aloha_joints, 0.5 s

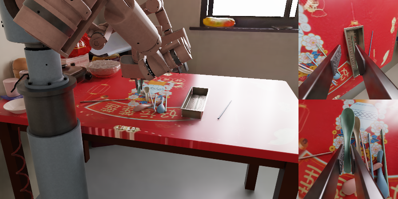R joints -41 112 33 -60 31 69 3, 423 178 74, 27 48 -83, 86 -52 -2, 12. L joints -138 -105 124 -69 -16 92 -75, 629 118 143, 32 -25 -91, 49 -78 38, 29. Camera -105 -867 493, 45 81 -38, 87 -49 0
[-2.416, -1.839, 2.167, -1.197, -0.278, 1.606, -1.315, 0.36, -0.717, 1.946, 0.569, -1.039, 0.533, 1.200, 0.056, 0.15]

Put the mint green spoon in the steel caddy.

[-2.416, -1.839, 2.167, -1.197, -0.278, 1.606, -1.315, 0.36, -0.673, 1.661, 0.723, -1.120, 0.634, 1.240, -0.043, 0.00]
